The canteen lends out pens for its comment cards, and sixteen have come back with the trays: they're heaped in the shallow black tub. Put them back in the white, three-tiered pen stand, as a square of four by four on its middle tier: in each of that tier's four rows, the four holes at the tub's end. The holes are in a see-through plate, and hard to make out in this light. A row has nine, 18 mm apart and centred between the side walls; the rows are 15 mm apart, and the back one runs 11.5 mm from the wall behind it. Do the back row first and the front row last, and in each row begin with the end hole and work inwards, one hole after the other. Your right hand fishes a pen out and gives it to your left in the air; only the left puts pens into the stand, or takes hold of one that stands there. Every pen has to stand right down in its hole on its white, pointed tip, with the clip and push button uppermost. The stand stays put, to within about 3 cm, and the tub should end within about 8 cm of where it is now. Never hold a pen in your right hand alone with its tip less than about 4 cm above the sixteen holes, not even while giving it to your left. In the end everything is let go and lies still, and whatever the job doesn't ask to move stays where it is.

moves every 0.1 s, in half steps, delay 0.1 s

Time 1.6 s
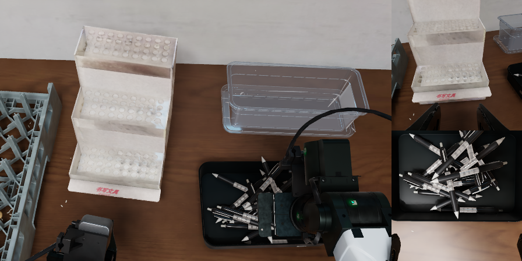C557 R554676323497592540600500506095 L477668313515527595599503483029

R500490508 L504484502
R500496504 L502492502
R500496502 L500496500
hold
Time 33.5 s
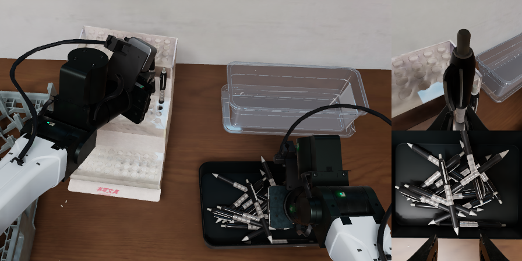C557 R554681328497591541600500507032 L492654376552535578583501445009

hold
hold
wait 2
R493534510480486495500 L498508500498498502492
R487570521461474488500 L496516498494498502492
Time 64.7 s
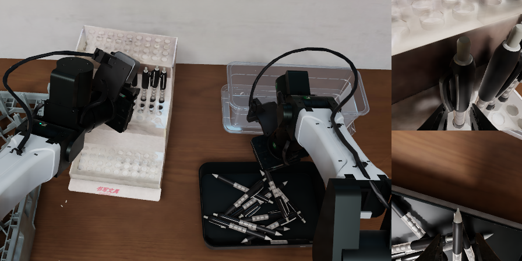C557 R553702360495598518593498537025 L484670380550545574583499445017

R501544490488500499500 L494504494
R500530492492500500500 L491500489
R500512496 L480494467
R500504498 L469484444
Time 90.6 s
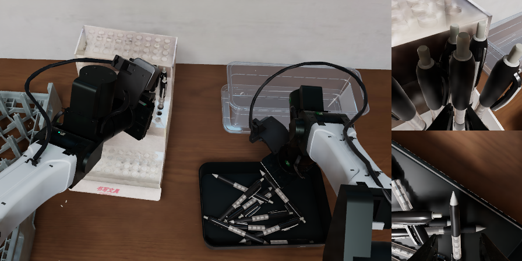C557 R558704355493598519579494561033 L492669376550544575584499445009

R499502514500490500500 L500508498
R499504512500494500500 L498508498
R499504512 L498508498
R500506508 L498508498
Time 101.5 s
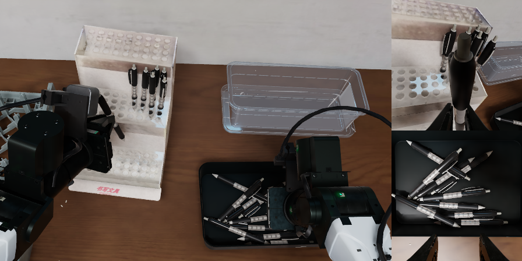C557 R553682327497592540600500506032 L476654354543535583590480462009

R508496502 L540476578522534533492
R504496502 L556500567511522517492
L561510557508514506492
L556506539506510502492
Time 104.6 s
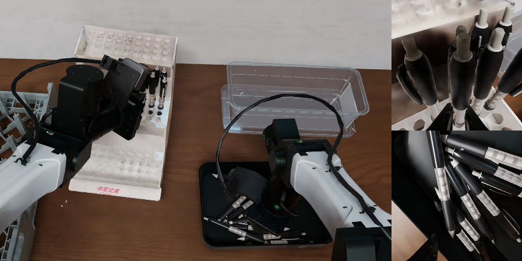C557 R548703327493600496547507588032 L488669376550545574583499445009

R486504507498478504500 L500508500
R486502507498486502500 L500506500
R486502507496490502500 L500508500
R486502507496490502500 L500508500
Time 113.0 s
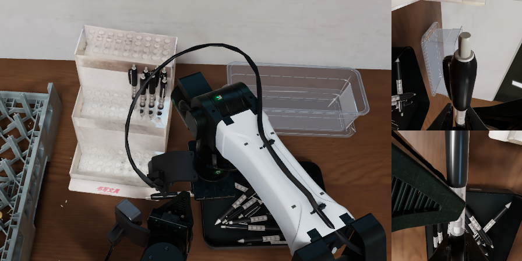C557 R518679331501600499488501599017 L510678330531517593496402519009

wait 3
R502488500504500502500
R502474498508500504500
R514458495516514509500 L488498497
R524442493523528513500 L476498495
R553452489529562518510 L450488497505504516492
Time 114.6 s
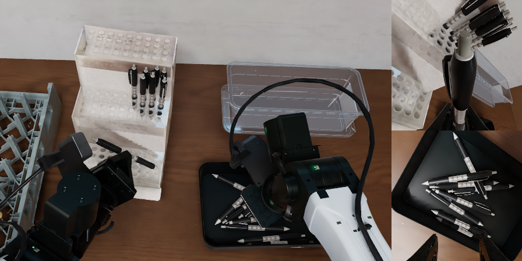C557 R545679329495594534586487549033 L482666343534531589570428498009

R553514483508580530500 L468414544560576621492
R529508488505548520500 L479418557555570603492
R515504491503528512500 L490426570549562587492
R508502492504514508500 L518464581533546558492
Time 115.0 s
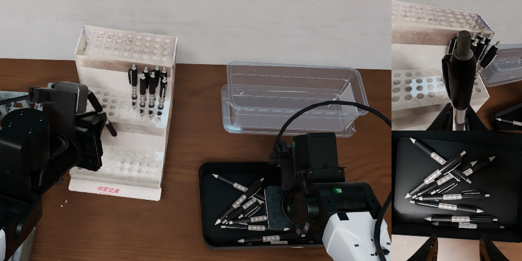C557 R553682328498592539599497513033 L473652354544534583590480461009

R506500492504510506500 L536494582520530535492
R507500490504506504500 L554522573509520519492
R507500490504506504500 L559534563502512508492
R504498494 L554530547502508504492
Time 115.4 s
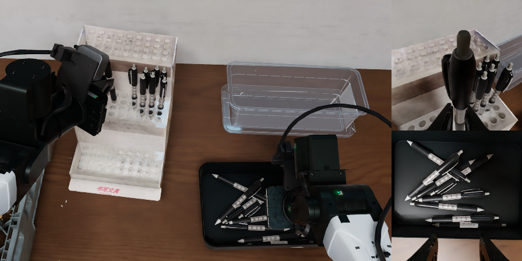C557 R554682327498591540600499508033 L477651370549535580585502447009

L546520533
L529506520
L517500511
L512500507
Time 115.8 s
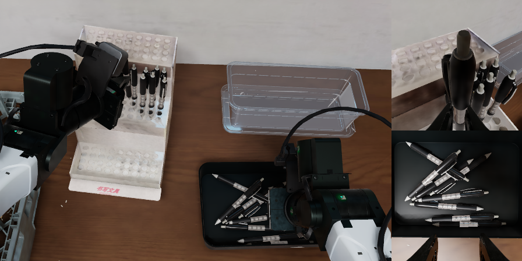C557 R554682327497591541600500507033 L481653373551535578583502445009

L512502507
L512504507
L512504507
L510506505
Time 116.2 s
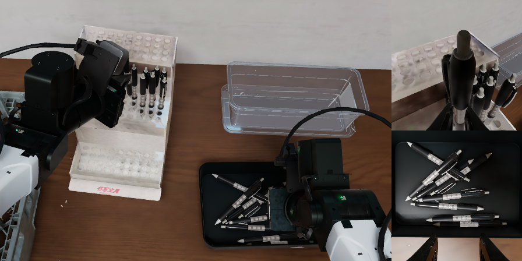C557 R554682327497591541600500507033 L482653374551534579583503445009

L506504502
hold
hold
hold
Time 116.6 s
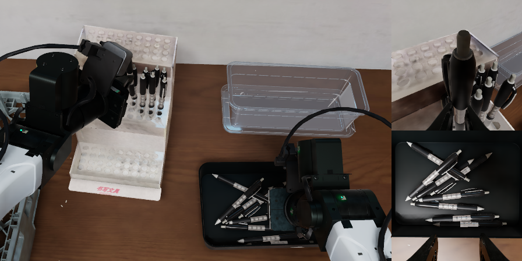C557 R554682327497591541600500507033 L483654374551534579583503445009

hold
hold
R502510502496482492500 L500506500498500500492
R502520506493466484500 L500514502496498500492
R503542512488426469500 L500528506494498502492
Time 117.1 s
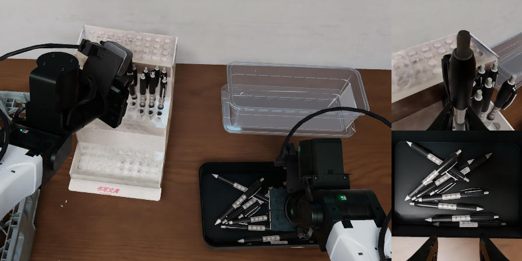C557 R554682327497591541599498512033 L483654374551534579583503445009

R505564520480394457500 L502542508490498501492
R507576524477366449500 L501554510488498501492
R506574528479350449500 L501560510486500503492
R506564536482342455500 L502558508486500501492
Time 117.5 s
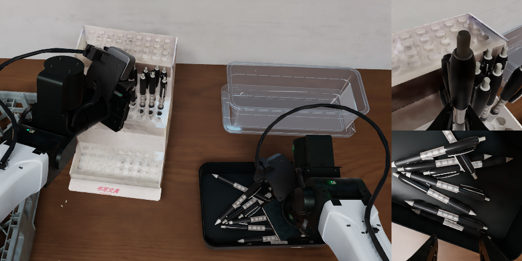C557 R555693328498596528582486555033 L483661375550539577584502445009

R506562538484340461500 L500556506488500501492
R502554532488366471500 L498542504490498501492
R501544524489392479500 L498528502492498502492
R499522520495430488500 L498514500
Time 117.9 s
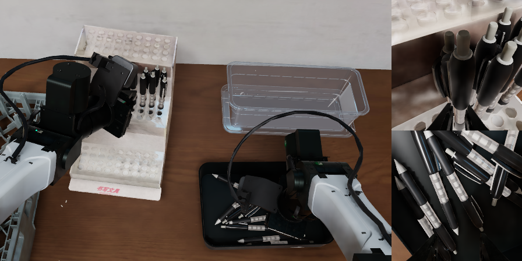C557 R557705331498599515518486597033 L483669376549544575584500445009

R499508520498458494500 L498508498
R499502518500478498500 L498506498
R499502518500486498500 L498506498
R499502516500492500500 L498506498
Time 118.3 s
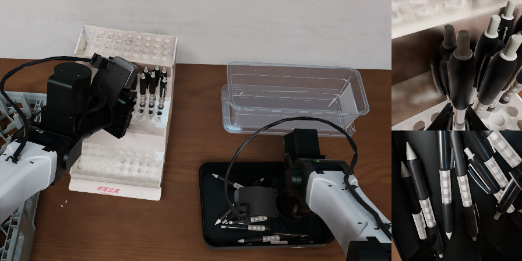C557 R557705331499599514502486599033 L484670376549545575584500445009

R497502516500494500500 L498506498
R497502510 L498506498
R498502506 L500504498
hold
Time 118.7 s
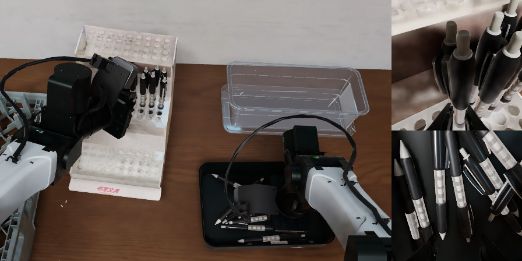C557 R557705333498599514499486599033 L483670376549545575584500446009

hold
hold
hold
R500504498498500500483 L500502500500500498514
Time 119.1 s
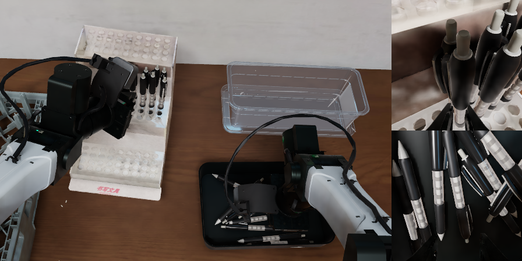C557 R557705334498599514499486599033 L483670376549545575584500446009

R500506498498500500483 L500502500500500498506
R500518494494500500491
R501528490490500499500
R501542484484500499500 L496500494
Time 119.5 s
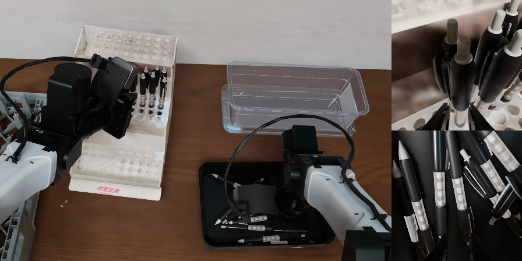C557 R557708333498599511499489599016 L483670376549545575584499446015

R501550480480500499500 L491500485
R501546480482500499500 L474492459
R501540482484500499500 L459482434
R501526486490500499500 L453458399499496490513
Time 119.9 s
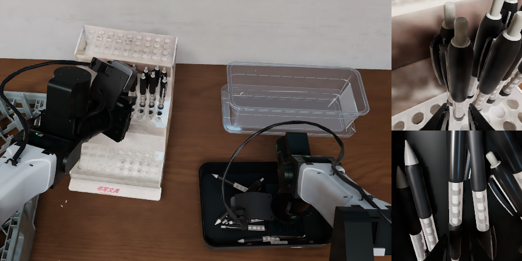C557 R557716330498600501499499600016 L482673372548548573584498446015

R501518490492500500500 L446434381499490480513
R500508494 L475448364487470451507
R500508494 L504476360476454427500
R500506492 L534514358461440400500
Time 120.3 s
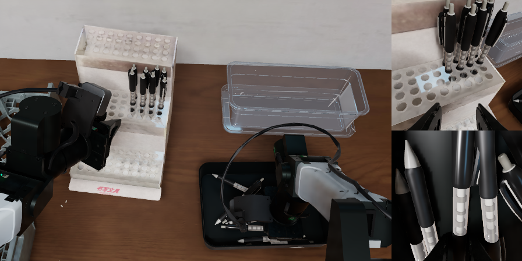C557 R557717330498600499499501600016 L478663352548539578588481455028

R500506492 L548536358452430383500
R500506492 L547546370449426371500
R500508492 L540546384449420363500
R500506492 L541554414451422363500
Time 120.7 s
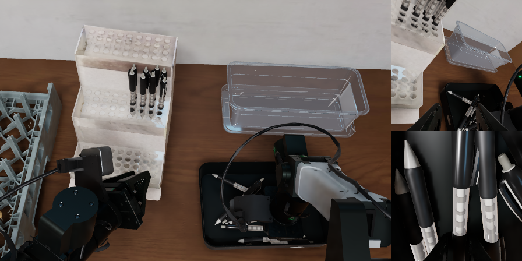C557 R557717330498600499499501600016 L495668327549528583567427485028

R500506492 L543560440453424363500
R500506492498500500484 L528566469460434392500
R500506494498500500484 L509564484468446418500
R500506496500500500491 L484528501483458447500
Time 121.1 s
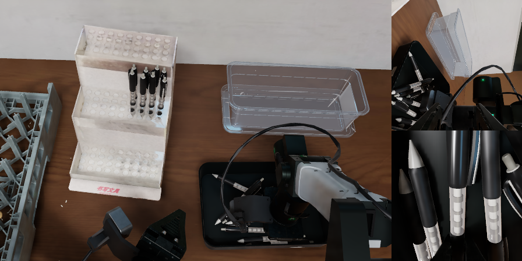C557 R557717329498600498499502600009 L507675318541520589520403512028

R500506496500500500491 L478506505492472470500
R500498500502500500491 L480488507499482484500
R500488504506500500491 L488488505500490492500
R500460508512500501491 L494488504502494494500
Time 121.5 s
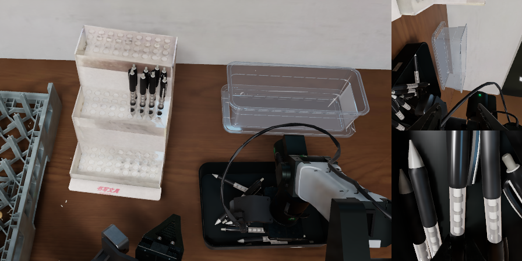C557 R557717329498600498499502600009 L506678318532519593502402520028

R501432514518500501491 L496488504502496496500
R485394515518500501491 L496490502
R471366516520498501491 L498492500
R437358525518496501491 L498494500
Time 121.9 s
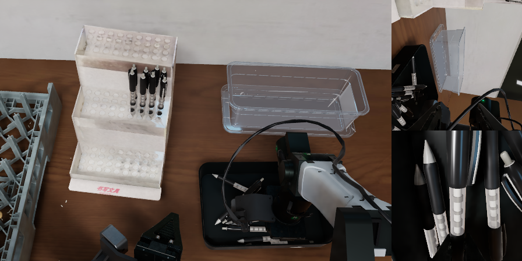C557 R556709328498600499498501600009 L505678318530518594500402519028

R405362525516492501491 L500494500
R379376520510492499491 L500494500
R371384515508496498491 L500494500
R371400513506498498491 L500494500
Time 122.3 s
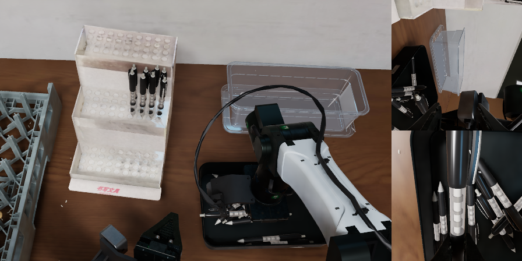C557 R538690330499600499488501599009 L505678318530518594500402519028

R375424509502500498491
R404448505
R428456506502504498491
R464466504504506498491
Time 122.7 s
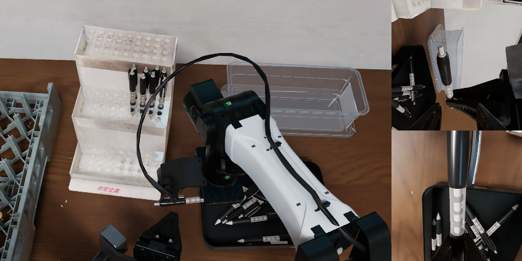C557 R521683331500600497485503599009 L505677318530518594499402519028

R484472505506506498491
R496478502506506498491
R498478502506504500491
R498478502506502500491
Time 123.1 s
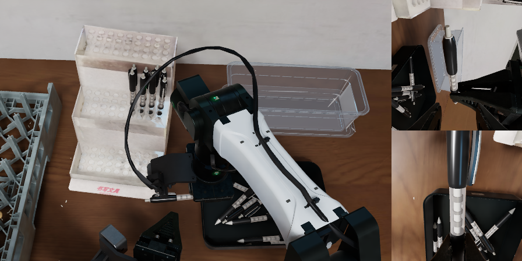C557 R518682331500600496487504599009 L505677318530518594499402519028

R498478502506502498491
R498480500506500498491
R498486500
R500488500
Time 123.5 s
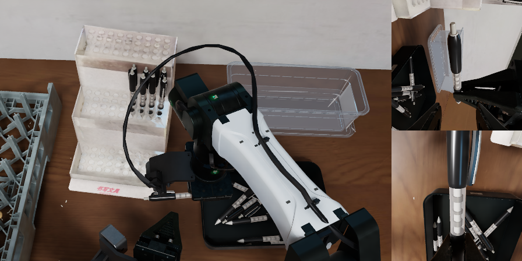C557 R517681331501600497487503599009 L505677318530518594499402519028

R502488500
R502490500
R500490500
R500490500
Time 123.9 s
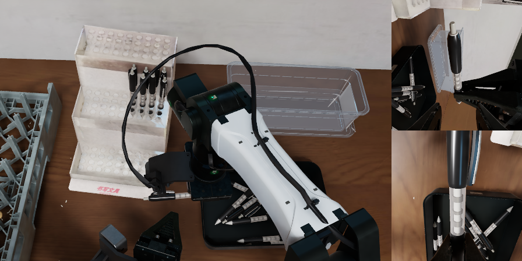C557 R517680331501600498487503599009 L505677318530518594499402519028

R500490500
R500492500
R500494500
hold
hold
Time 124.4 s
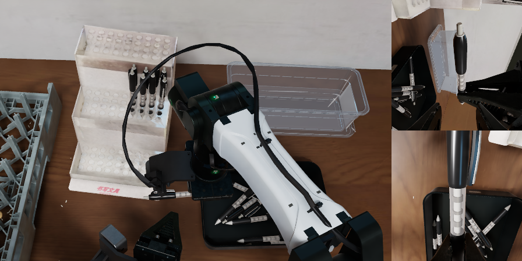C557 R517679331501600499487501599009 L505677318530518594499402519028

hold
L508502530500500494500
L519506559501500490500
L519510551500500492500
L513522525
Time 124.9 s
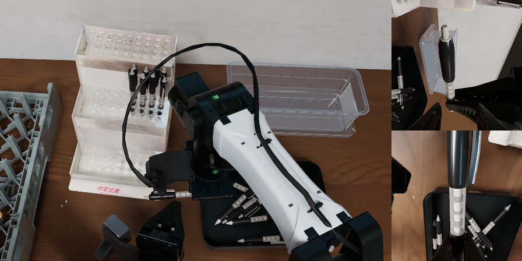C557 R517679331501600499487501599009 L506675323529515594494402517028

L508520504
L504516504
L502516504
L502516504
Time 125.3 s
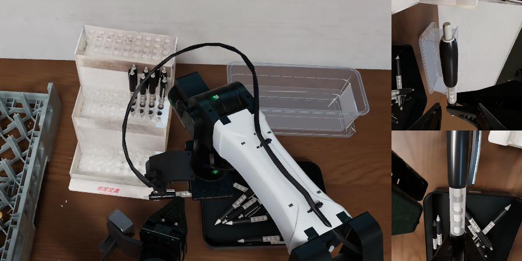C557 R517679331501600499487501599009 L507676325531515594494402517028

L500514504
L500506502
L503504512
L507504524
